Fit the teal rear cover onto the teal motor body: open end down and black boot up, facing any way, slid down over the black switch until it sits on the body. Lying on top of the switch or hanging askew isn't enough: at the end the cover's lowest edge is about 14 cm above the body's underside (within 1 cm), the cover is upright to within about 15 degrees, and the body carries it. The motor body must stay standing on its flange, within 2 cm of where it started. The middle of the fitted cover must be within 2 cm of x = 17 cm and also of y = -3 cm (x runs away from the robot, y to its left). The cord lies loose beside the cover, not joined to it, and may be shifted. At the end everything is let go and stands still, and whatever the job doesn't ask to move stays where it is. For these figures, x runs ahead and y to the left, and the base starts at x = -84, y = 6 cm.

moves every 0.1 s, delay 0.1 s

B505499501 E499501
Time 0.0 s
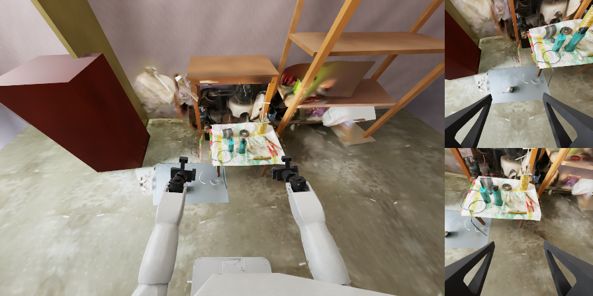C551 R588685358505562578599487504089e583655207 L445689356493564577599514498090e453655206 E500551

R499501499 L504500500 B510498501
R498502499 L505500500 B515498501
R498502499 L504500500 B518497500
L504499500 B520496500
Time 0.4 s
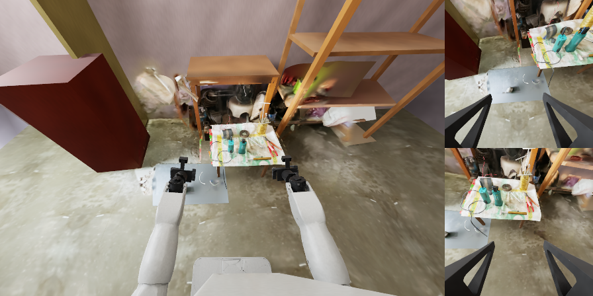C551 R588685358505562578599487504089e583655207 L445689356493564577599514498090e453655206 E500551

L504499500 B520496501
L503500500 B520495501
B520495501
B520495501
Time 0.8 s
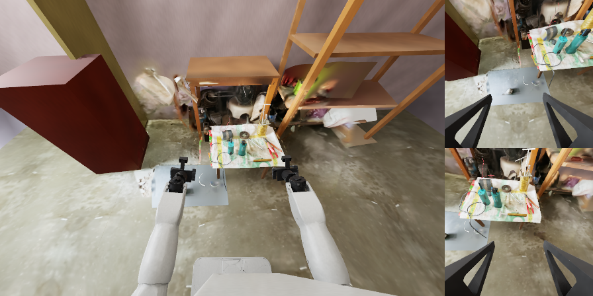C551 R588685358505562578599487504089e583655207 L445689356493564577599514498090e453655206 E500551

B520495501
B520496501
B520496501
B520496501
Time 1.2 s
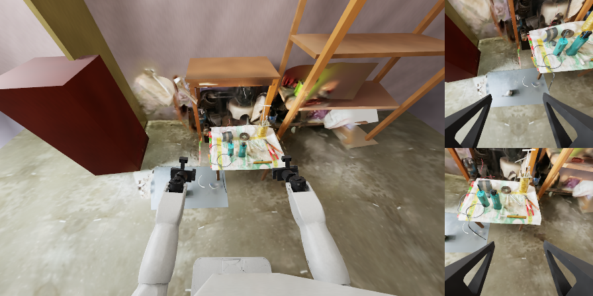C551 R588685358505562578599487504089e583655207 L445689356493564577599514498090e453655206 E500551

B520495501
B520495501
B520495501
B520495501
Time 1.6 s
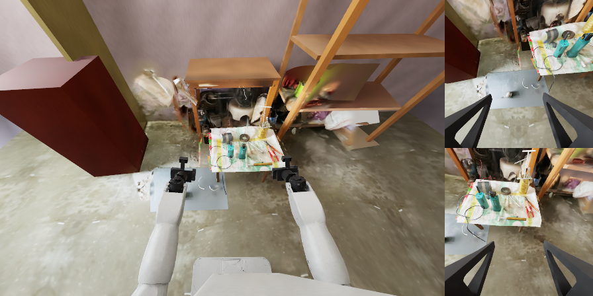C551 R588685358505562578599487504089e583655207 L446689356493564577599514498090e453655206 E500551

B520496501
B520496501
B520496501
B520495501
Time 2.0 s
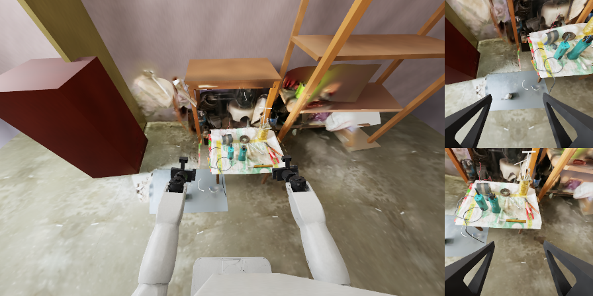C551 R588685358505562578599487504089e583655207 L446689356493564577599514498090e453655206 E500551

B520495501
B519495501
B519496502
B519496502
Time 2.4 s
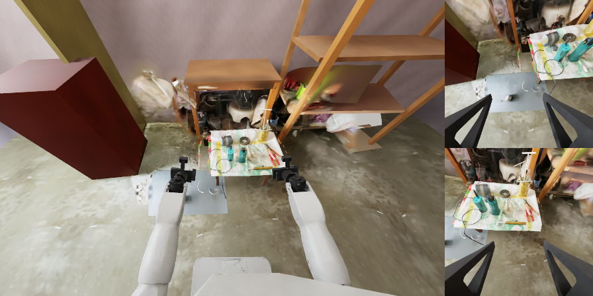C551 R588685358505562578599487504089e583655207 L446689356493564577599514498090e453655206 E500551

B520496501
B520495501
B520495501
B520495501
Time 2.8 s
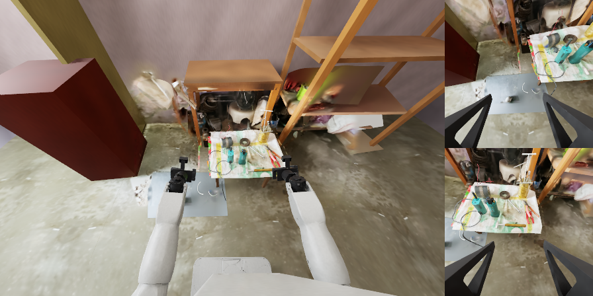C551 R588685358505562578599487504089e583655207 L446689356493564577599514498090e453655206 E500551

B520495501
B520496501
B520496501
B520496501
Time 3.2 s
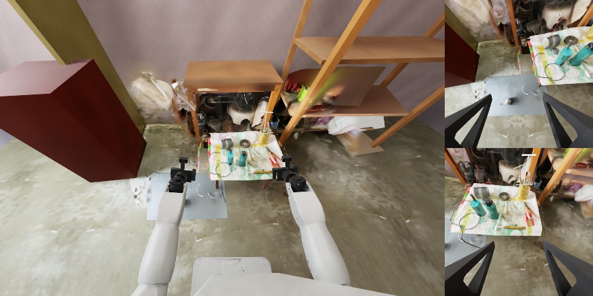C551 R588685358505562578599487504089e583655207 L446689356493564577599514498090e453655206 E500551

B520495501
B520495501
B520495501
B520495501
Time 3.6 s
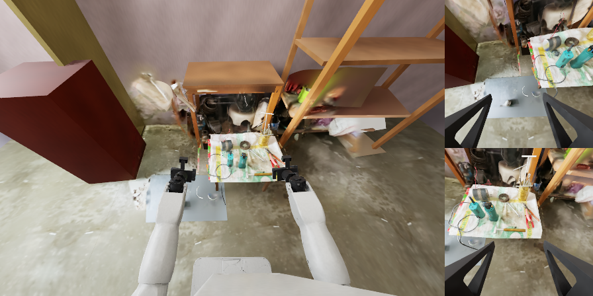C551 R588685358505562578599487504089e583655207 L446689356493564577599514498089e453655206 E500551

B520496501
B520496501
B520496501
B520495501
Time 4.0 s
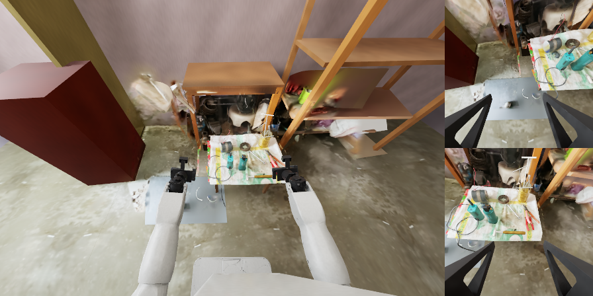C551 R588685358505562578599487504089e583655207 L446689356493564577599514498090e453655206 E500551

B520495501
B520495501
B520495501
B520495501
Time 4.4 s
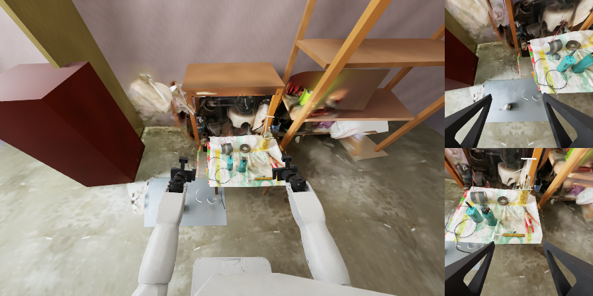C551 R588685358505562578599487504089e583655207 L446689356493564577599514498090e453655206 E500551

B520496501
B520496501
B519496501
B519495501
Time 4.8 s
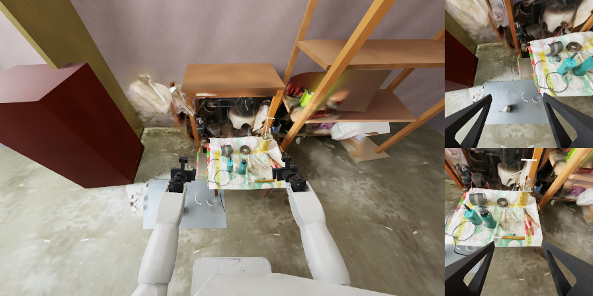C551 R588685358505562578599487504089e583655207 L446689356493564577599514498090e453655206 E500551

B519495502
B520495501
B520495501
B520496501
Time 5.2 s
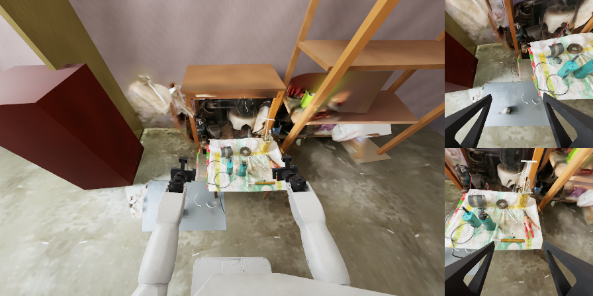C551 R588685358505562578599487504089e583655207 L446689356493564577599514498090e453655206 E500551

B520496501
B520496501
B520495501
B520495501
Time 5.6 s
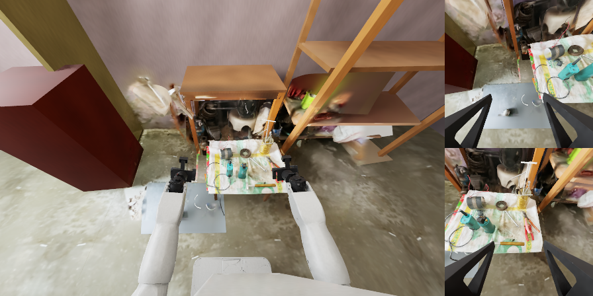C551 R588685358505562578599487504089e583655207 L446689356493564577599514498090e453655206 E500551

B520495501
B520495501
B520496501
B520496501
